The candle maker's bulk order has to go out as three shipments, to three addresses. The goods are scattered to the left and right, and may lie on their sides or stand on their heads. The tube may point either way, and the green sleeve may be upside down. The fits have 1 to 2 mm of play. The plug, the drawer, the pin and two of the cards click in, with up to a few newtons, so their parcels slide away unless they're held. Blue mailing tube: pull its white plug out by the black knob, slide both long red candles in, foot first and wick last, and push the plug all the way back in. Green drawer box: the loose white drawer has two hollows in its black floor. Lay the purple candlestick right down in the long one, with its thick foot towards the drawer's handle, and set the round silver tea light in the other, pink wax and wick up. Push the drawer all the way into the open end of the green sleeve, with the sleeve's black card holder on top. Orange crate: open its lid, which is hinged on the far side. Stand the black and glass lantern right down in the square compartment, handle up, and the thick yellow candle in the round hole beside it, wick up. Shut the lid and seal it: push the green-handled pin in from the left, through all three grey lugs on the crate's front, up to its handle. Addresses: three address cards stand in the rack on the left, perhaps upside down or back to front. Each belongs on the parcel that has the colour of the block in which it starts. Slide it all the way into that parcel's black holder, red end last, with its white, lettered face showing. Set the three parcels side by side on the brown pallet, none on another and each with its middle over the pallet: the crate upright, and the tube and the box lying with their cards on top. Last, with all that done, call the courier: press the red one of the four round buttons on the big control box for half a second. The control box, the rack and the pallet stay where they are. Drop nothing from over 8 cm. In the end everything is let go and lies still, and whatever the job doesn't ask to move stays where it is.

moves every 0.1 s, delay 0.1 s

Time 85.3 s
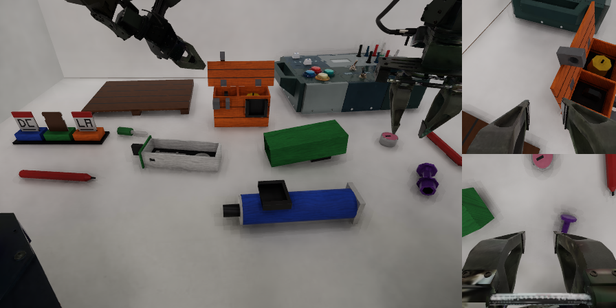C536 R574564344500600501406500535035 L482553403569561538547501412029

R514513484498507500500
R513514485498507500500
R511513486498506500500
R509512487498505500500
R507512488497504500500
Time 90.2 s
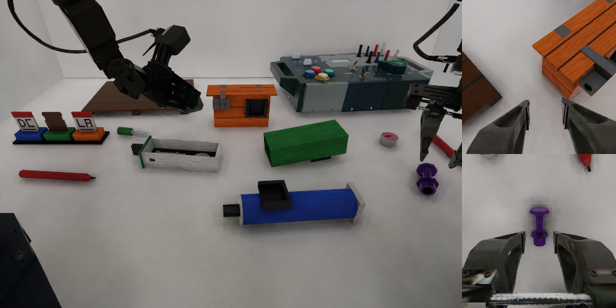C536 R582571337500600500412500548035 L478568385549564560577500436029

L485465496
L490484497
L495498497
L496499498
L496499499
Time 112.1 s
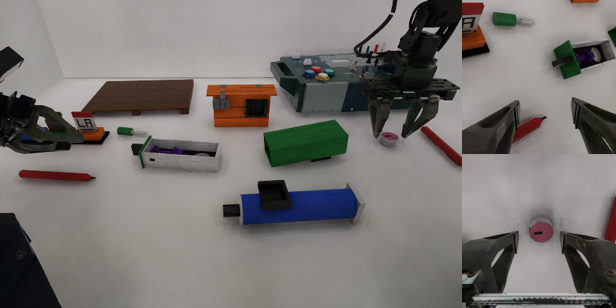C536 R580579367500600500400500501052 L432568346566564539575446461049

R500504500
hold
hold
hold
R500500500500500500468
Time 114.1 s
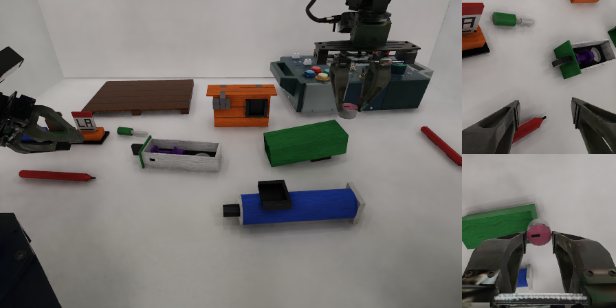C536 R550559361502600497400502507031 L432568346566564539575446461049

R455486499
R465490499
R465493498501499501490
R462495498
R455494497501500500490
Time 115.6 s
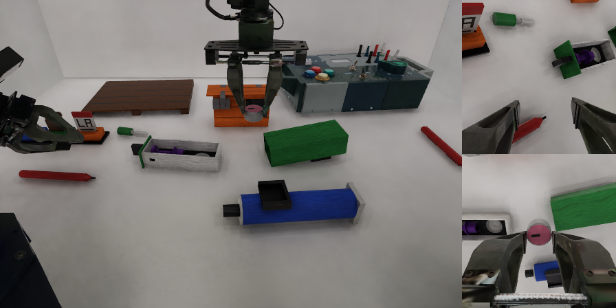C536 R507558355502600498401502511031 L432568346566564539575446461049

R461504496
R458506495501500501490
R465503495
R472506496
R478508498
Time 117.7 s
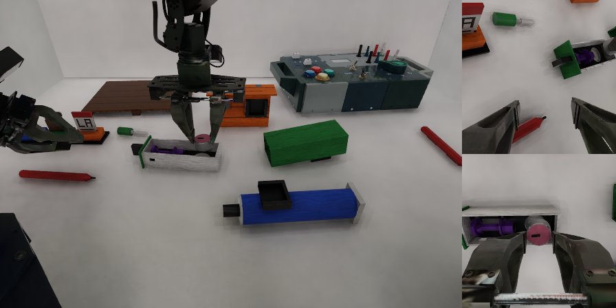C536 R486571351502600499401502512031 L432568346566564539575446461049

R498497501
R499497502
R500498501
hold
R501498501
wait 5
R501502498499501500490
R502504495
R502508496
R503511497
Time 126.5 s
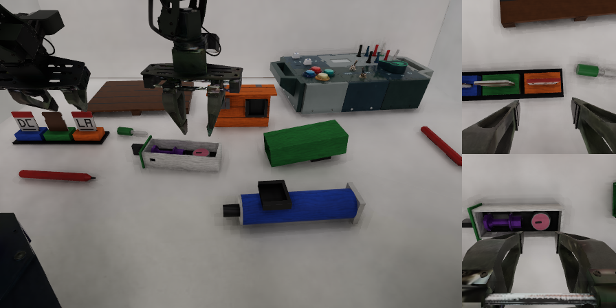C536 R484566351499600500401499513039 L422562367500586551600501498049

R502505499 L500499502
R501503500
R501503500
hold
hold
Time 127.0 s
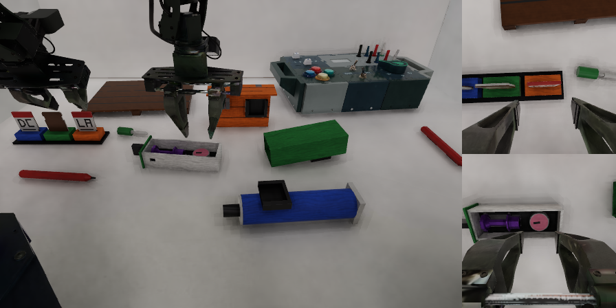C536 R485567351500600500401500513039 L422562367500586551600501498049

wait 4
L501502498500500500507
L501505497500500500507
L501506496
L502507496
L502509496500499499500
L502509498
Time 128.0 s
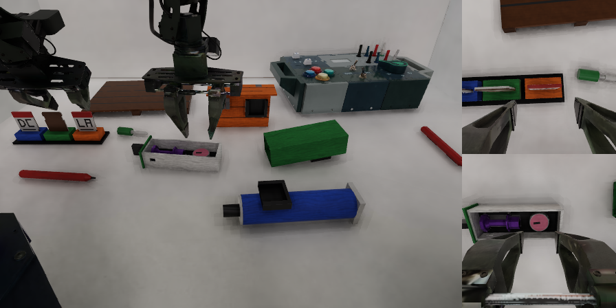C536 R484568351500600500401500513039 L422562368500585553600501497055

L502508500
L502508502500498498500
L502508503
L502504505
L503504504
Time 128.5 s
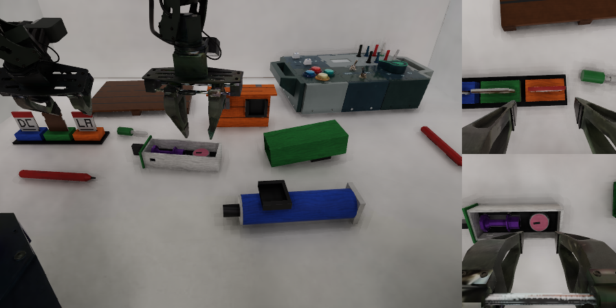C536 R485568351500600500401500513039 L421565369500585553600501499055

L503506504
L503507504
L503506504
L504507504
L504507505
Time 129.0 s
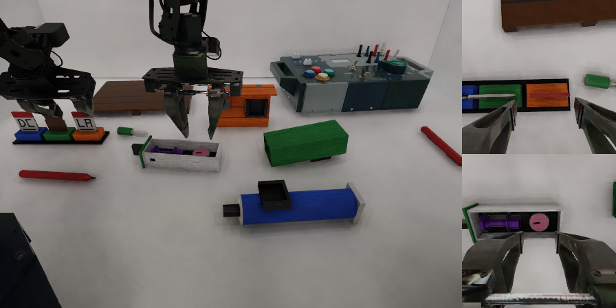C536 R485568351500600500401500513039 L421568371500585553600501500055

L504507505
L504506505
L504503503
L504501502
L505500501
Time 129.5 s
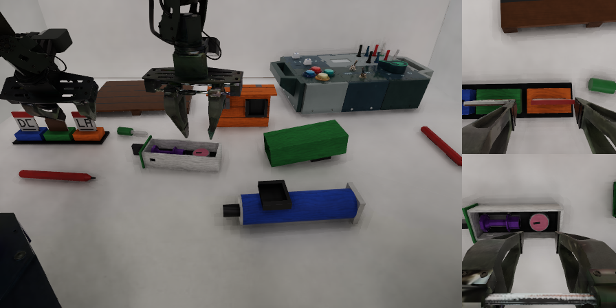C536 R485568351500600500401500513039 L421570372499585553600500501055

L505500501
L504500500
L504500500
L504500500
L502500499
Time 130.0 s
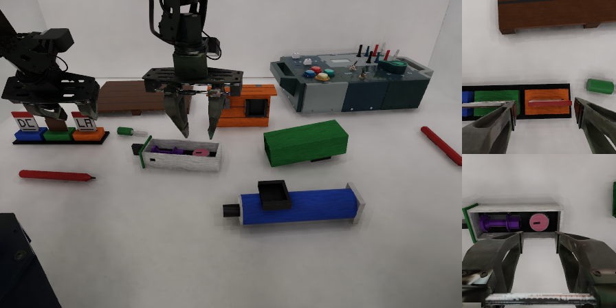C536 R484568351500600500401500513039 L421570373500585553600500499055

L501501499
hold
hold
hold
hold
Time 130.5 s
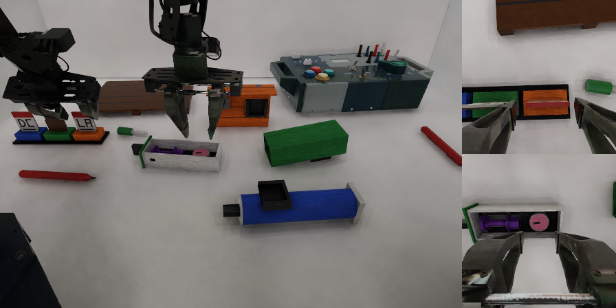C536 R485568351500600500401500513039 L422570373500585553600500499055

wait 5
L500499500501500500472
L500497501501500501472
R512491499 L499494501501499500484
R523481500 L499491500501499500490
R532473501502501500500 L499487501501500500490
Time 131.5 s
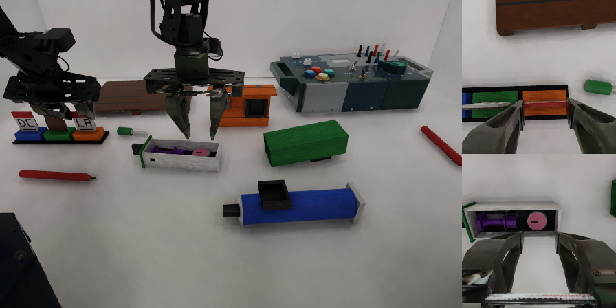C536 R487566350501600499401501513039 L422570373500584554600500499039

R524479502 L499488500501500501490
R527484501 L498489501
R533487501502501501500 L499488502
R539485501 L499486502
R531488502 L499488502
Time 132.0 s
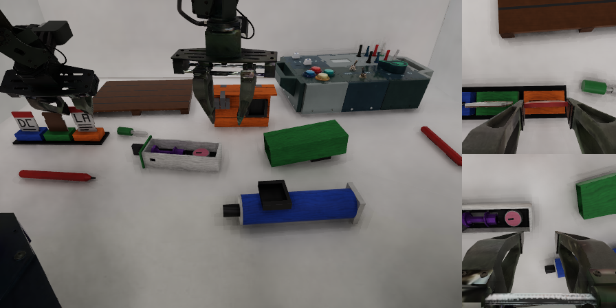C536 R499559350500600501401500514039 L422567372500585553600500500039

R532490501 L499488503
R536491499501500500500 L499487503
R542490500 L498486503
R533493501 L498487504
R532495499502501500500 L497489503
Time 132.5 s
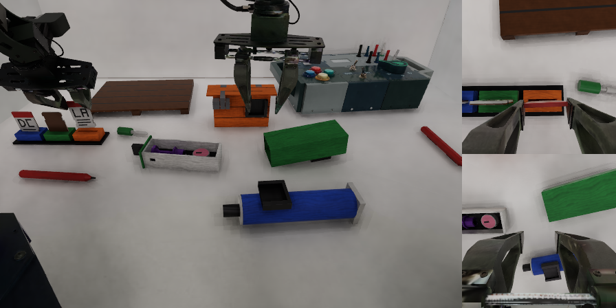C536 R513555351499600502401499516039 L422564372501585553600499500039

R536495498 L498490503
R541493499 L498489503
R533495500 L498491503
R533496499501502500500 L507484504504500502490
R536496498 L517476505506500503490
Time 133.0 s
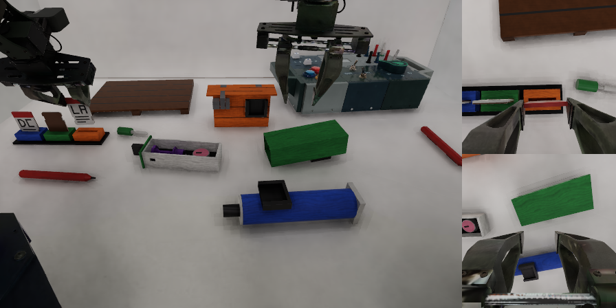C536 R529551351499600504401498517039 L423561372500584554600500499039

R543496499 L524471505508500504490
R534498499 L517478504506500504490
R532498498501501500500 L520482504505501503490
R535498497 L525484504505501502490
R541497499501502500500 L533483505505502502490
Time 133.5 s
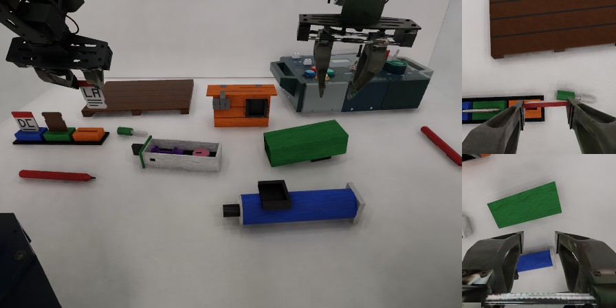C536 R542549351498600506401497517039 L432553374498580560600504497039

R533499498 L525487504504501502490
R532500497 L524488504503501501490
R535500497500500500500 L527487505503501501490
R542499497 L534485507504502501490
R532501497 L527486508504502500490
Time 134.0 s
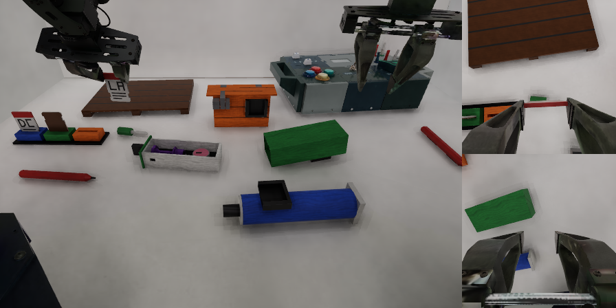C536 R560546352498600508402497518039 L447550374499578562600507493039

R531501497500502500500 L526487508504501501490
R534501496500502500500 L529487510503501500490
R542500497500503500500 L537487509503502500490
R532501497 L528491507
R516503496 L529493507
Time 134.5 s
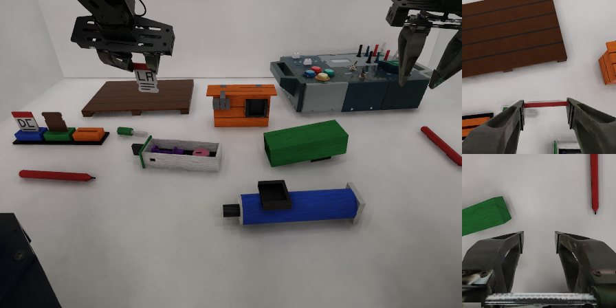C536 R575544352498599510402496521039 L461546376501576565599507490039

R504504496 L533492508501500500490
R500505496 L539492508
R500505496 L542493507
R501504497 L541493508500500499490
R501505496 L541494508
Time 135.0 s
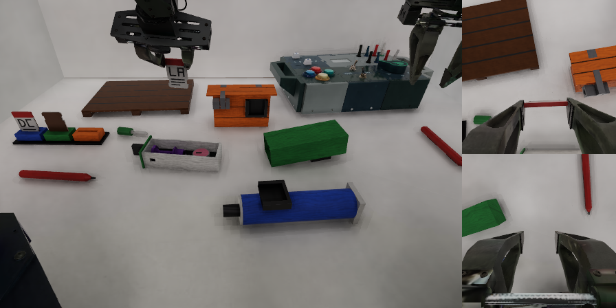C536 R576544352498599510402496521039 L477545378502577564599507489039

R500504497 L541495508499499498490
R500503498 L542496508498498498490
R500502499 L542496507498498498490
R500502500 L542498507497497498490
L541498507497497498490
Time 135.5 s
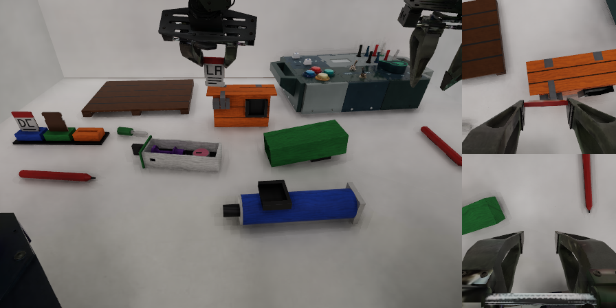C536 R576545351498600509402496521039 L494546380502580560600504491039

L537499506497497498490
L527497506498497498490
L521500505497497498490
L517502505497497499490
L516502505497497499490
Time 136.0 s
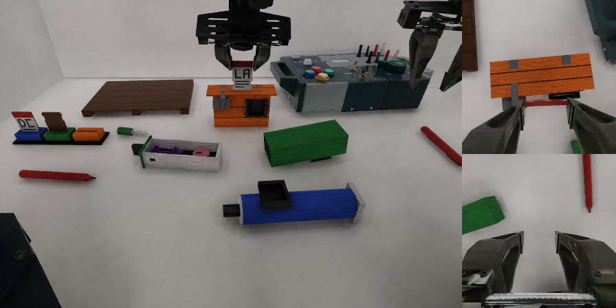C536 R576545351498600509402496521039 L505548381501583556600502495039

L515501505497498499490
L512499504498498499490
L510497504499498499490
L510498505499498499490
L510497505
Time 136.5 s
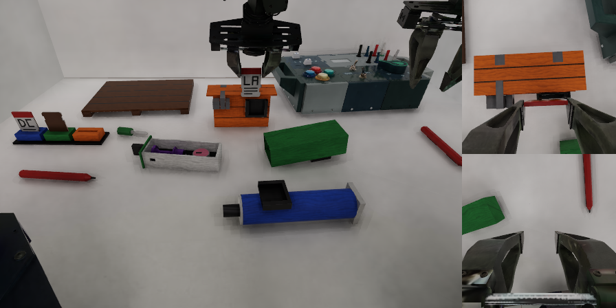C536 R576545351498600509402496521039 L510552381499586550600501499039

L510497505499499499490
L509494504
L505493504
L504492504
L504492504
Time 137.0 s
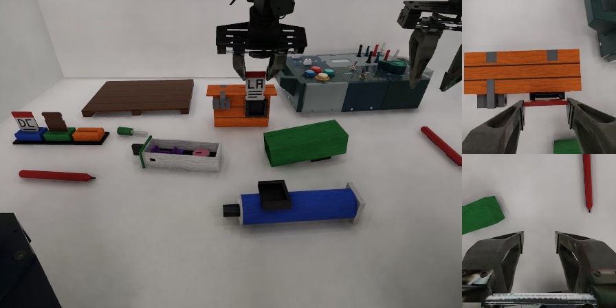C536 R576545351498600509402496521039 L511553381499588548600501501039

L504492504
L503492504
L502493503
L501495502
L500496502
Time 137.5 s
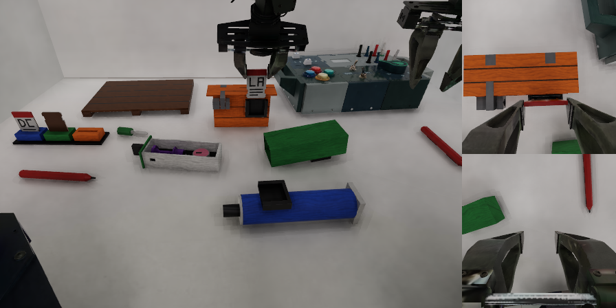C536 R576545351498600508402496521039 L512552382499587549600501500039

L502497501
L501497501
L501498500
L500498500
L500498500
L500498500
L501498500
L500498500
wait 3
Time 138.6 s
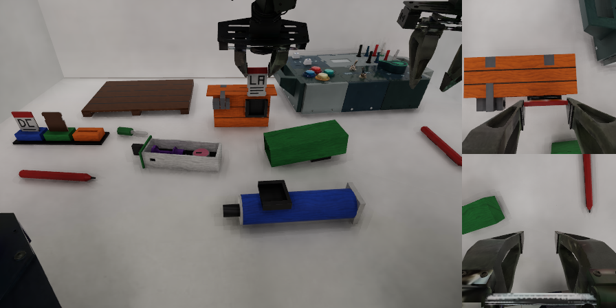C536 R576545351498600509402496521039 L512551382499587549600501500039

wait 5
L500504500502500500490
L499507500503500500490
L501509498503500500490
L500507498
L499506498
